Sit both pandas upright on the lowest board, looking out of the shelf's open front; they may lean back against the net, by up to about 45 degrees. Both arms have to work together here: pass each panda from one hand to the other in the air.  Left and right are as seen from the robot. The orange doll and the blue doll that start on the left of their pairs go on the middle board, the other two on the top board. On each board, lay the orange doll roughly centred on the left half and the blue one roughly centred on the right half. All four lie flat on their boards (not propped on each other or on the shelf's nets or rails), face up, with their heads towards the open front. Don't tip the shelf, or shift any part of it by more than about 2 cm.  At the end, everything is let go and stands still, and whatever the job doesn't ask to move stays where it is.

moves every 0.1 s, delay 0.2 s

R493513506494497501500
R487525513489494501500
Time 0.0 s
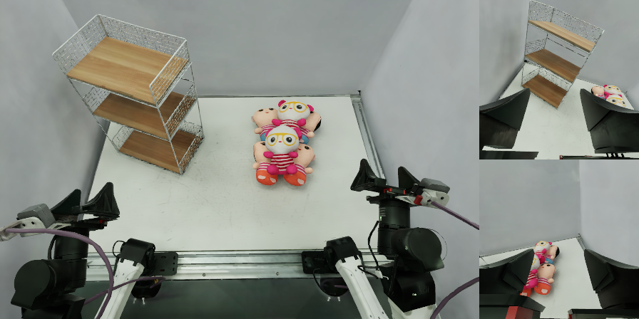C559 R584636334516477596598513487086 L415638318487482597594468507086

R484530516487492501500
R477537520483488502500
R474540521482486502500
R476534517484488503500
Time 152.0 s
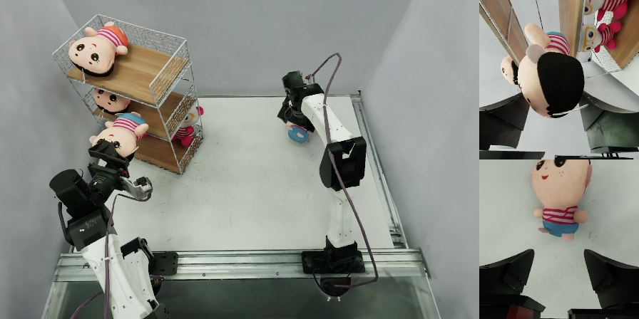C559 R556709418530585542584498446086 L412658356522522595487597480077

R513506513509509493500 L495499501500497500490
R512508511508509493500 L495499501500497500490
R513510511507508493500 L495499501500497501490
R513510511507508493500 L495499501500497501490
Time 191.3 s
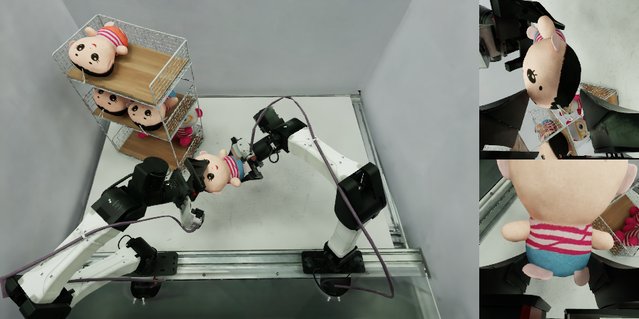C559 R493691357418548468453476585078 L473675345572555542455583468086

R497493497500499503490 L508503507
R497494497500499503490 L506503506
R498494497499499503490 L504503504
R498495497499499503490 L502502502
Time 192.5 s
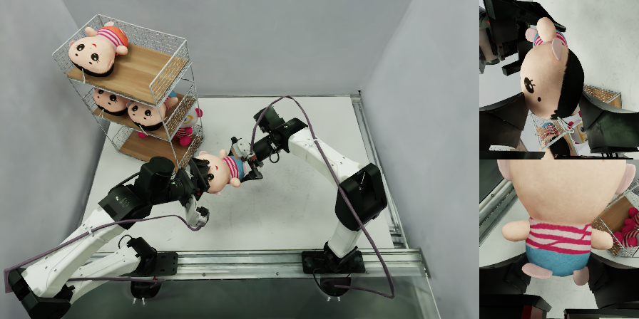C559 R493691357418547468453476585077 L475676347572554543455584469077

R498495499 L502501502
R498495499 L503501501
R497495499 L502501501
R497495499 L502501501
R497496499 L502501501
R498495499 L503501500
R498496499 L503501500
R498496499 L503501500
R497495499 L502501501
R497495499 L502501501
R497496498 L501501501
R497495498 L502501501
R497496498 L502501501
R497496498 L502501500
R497496498 L502501500
R497496498 L502501500
R497496498 L502501500
R497496498 L502501500
R497495498 L502500500
R497495498 L502500500
R497495498 L502500500
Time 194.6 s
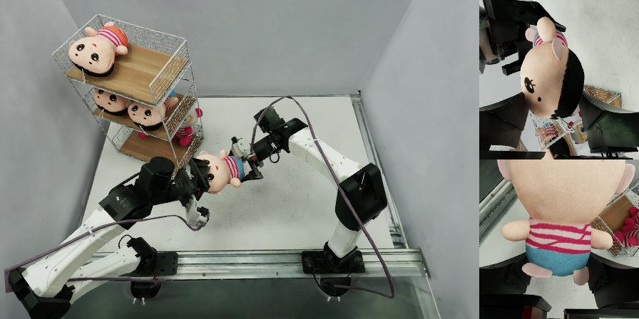C559 R493691357418547468453476585077 L475676347572554543455584470076

R497495498 L502500500
R497495498 L502500500
R497495498 L502500500
R498495499501499502514 L502500500
R498495499501499502510 L502499500
R498495499501499502509 L502500500
hold
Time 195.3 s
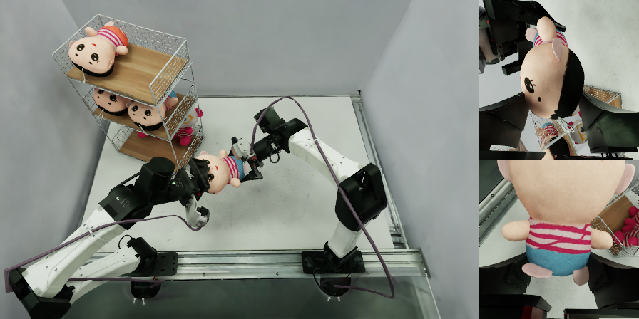C559 R492690357417545468453475585085 L475676347573554543456584470076

R501503500 L501502499
R501504499 L501502498
R501504499 L501502498
R507501501 L501502498
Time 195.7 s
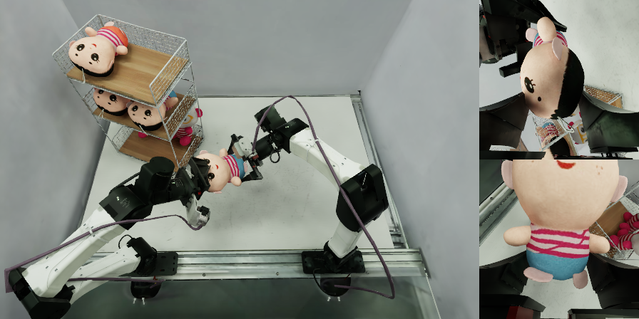C559 R492689357416544468453473584086 L476676347573553543456585470076

R514497504 L501502499
R526491508 L501502499
R537485513 L500502499
R542483515499500496500 L499503499
R546490516498501494500 L498504498
R535505511496501491500 L484499493497496505490
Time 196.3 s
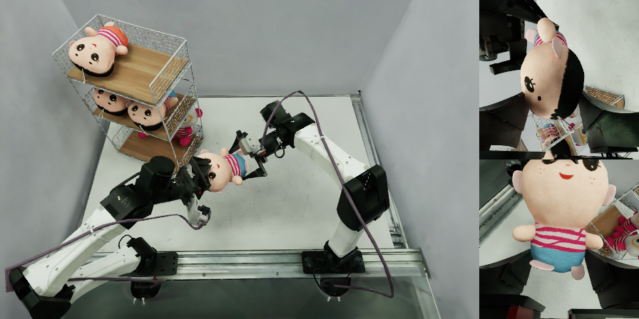C559 R498680359414539467454468583086 L477675348574551543457586471076

R525522503492501488500 L471490490497492506490
R516530498490500487500 L459481488497488507490
R513529500491501487500 L463475491500489504490
R512527502492501488500 L459471491501488504490
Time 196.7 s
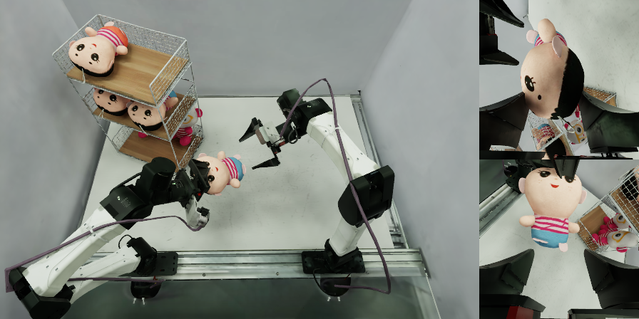C559 R504674362413538469455464582086 L472677345570558542454581465076

R511526504493502488500 L457476490499487506490
R511526504493502488500 L452475488498486508490
R511526505493502488500 L460478490499488506490
R511526505493502488500 L459477488500488507490
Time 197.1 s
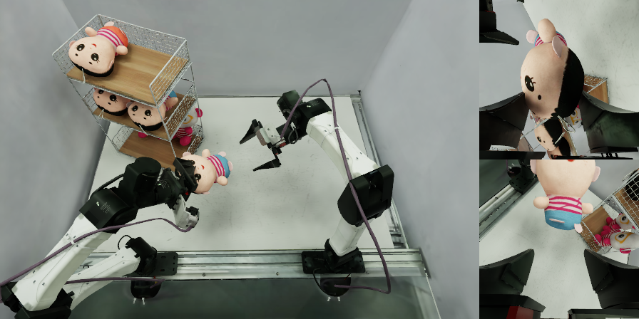C559 R504675361413538468454464582086 L463670343563560549456580459076

R511526505493502488500 L458478487500488507490
R511526505493502488500 L453471486500487508490
R510526505493502488500 L462476489501489506490
R510525505494502488500 L465474489503490506490
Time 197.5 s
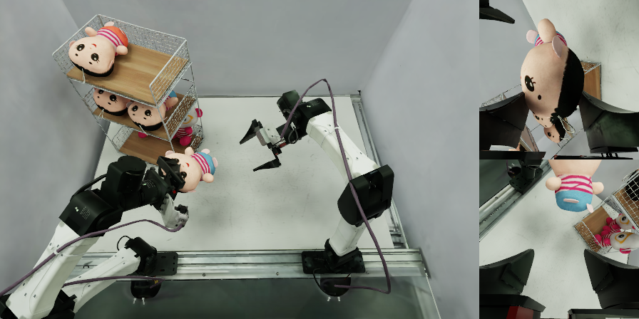C559 R504675361413538468454465582086 L454665341556563554457578454076

R510521504495502489500 L466473489504491507490
R511519504496502489500 L461465491506488507490
R511519504496502489500 L468469494506490506490
R510520504496502489500 L471470496506491506490
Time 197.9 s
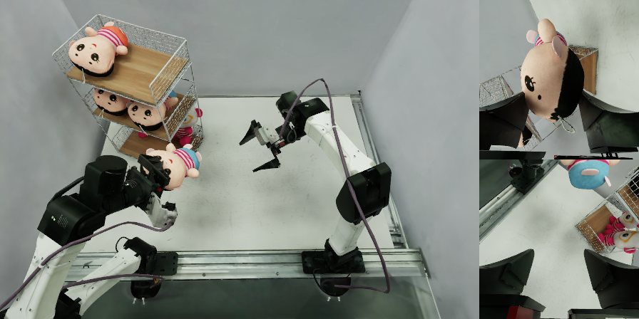C559 R504676361414538467454467582086 L443655339547562563462578451076

R510520504496502489500 L472470498506491506490
R510520504496502489500 L470465500507489506490
R511520504496502489500 L473459501509490505490
R511520504496502489500 L477458501510491504490
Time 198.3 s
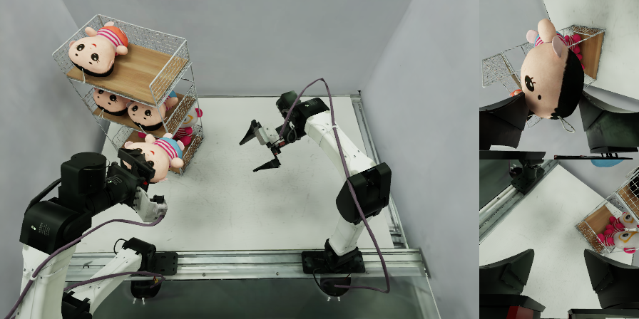C559 R504676361414538467454467582086 L434646339536559572467580450076

R510520504496502489500 L477457503511491504490
R510520504496502489500 L477456505512490503490
R510520504496502489500 L478455506513491503490
R511520505496502489500 L482460505512493503490
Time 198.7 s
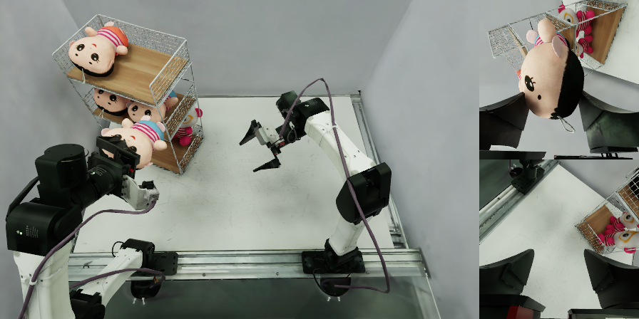C559 R504676361414538466454467582086 L428636341527554580471584454076

R510520505496502489500 L487457508514496502490
R510520504497502490500 L492452512516498502490
R509518503498502490500 L494449514518500502490
R510517503499502491500 L493448520518500501490
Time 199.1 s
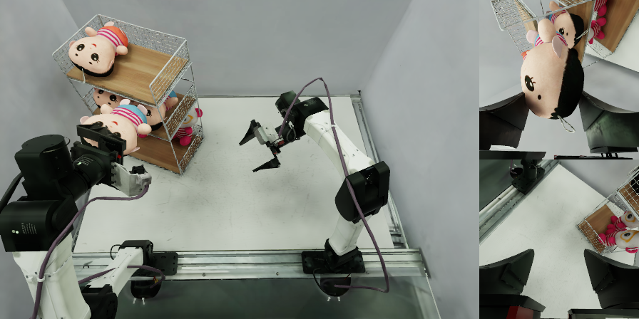C559 R504677361414538466453469583086 L421625345517546587477588458076

R510517502498502490500 L491451525518500501490
R510517502498502490500 L490450528518500501490
R510517502498502490500 L495458521515502502490
R510517502498502490500 L497461524514504502490
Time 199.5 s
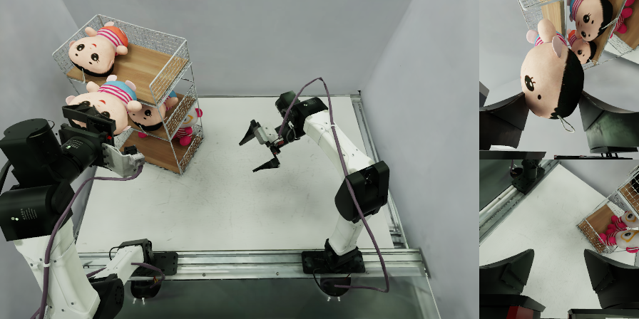C559 R504677361414538466453469583086 L418616353515536592480592468076

R510517502498502490500 L499465527514505502490
R510517502498502490500 L500466533514506501490
R509516502498502491500 L503470536513508501490
R508514502498501493500 L505475538511509501490
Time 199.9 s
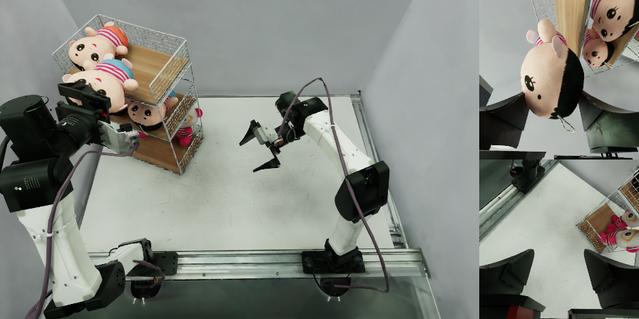C559 R504678362415540466453469583086 L416612365519530593480594473076

R506511502498501495500 L507478535510509501490
R505509502499501496500 L507479524509508501490
R504507502500501497500 L506481516508506501490
R503506502500501497500 L506483510507505501490
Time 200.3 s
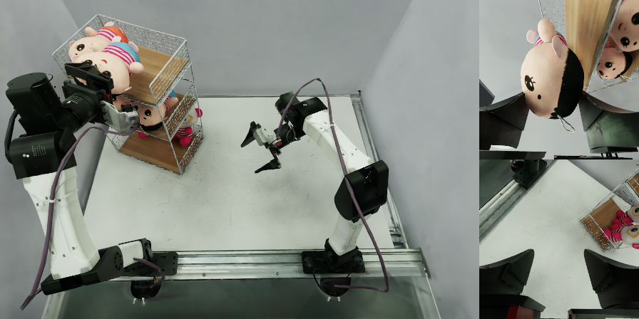C559 R505680362416542466452472583086 L416612379526528592481595477076

R503505502 L505485508506504502490
R504505501 L504488507505503502490
R503505501 L503489506504502502490
R503505501 L503489504504502502490
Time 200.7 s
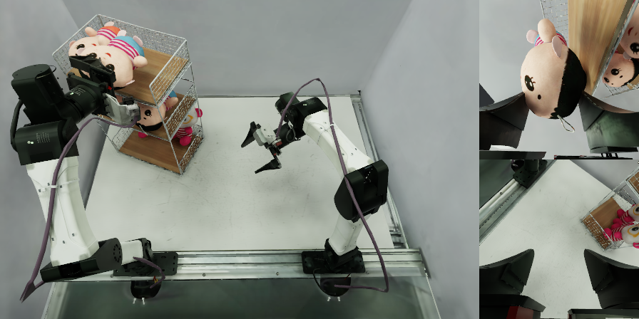C559 R505680362416543466452472583086 L417613384530527592481596478076

R503505502 L503489503504502502490
R503505501 L503489503504502502490
R503505501 L503489503504502502490
R503505501 L503489502504502502490
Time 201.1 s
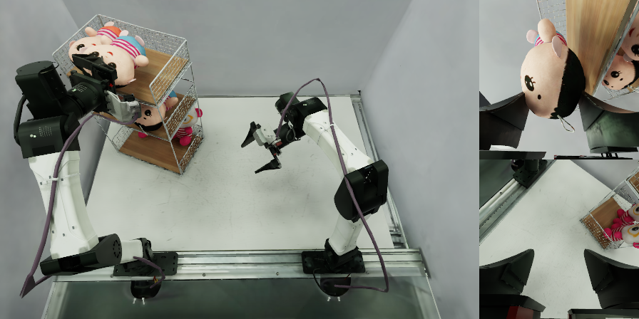C559 R505680362416543466452472583086 L416614386530528591481595477076

R503505501 L503487499504502502460
R503505501 L503486497505502502460
R503505501 L503484495505501502460
R503505501 L503484495505501502490
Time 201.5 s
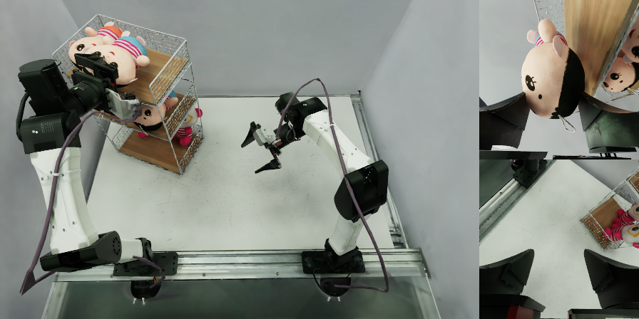C559 R505680362416543466452472583086 L416616388531529591482595476074

R503504501 L503484495505501502490
R502504501 L502484495505501502490
R502503501 L502484495505501502490
R501503500 L502484495505501502490
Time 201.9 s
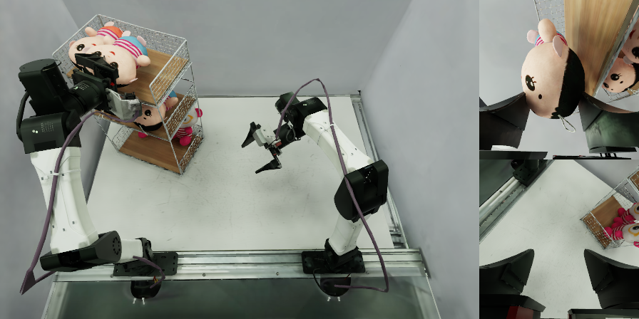C559 R506680362417544467452472583086 L416616388531529590482595476074

R501502500 L503484495505501502490
R501502500 L502484495505501502490
R501502500 L502485495505501502490
R501502500 L502486495504501502490
R501502500 L502487495504501502490
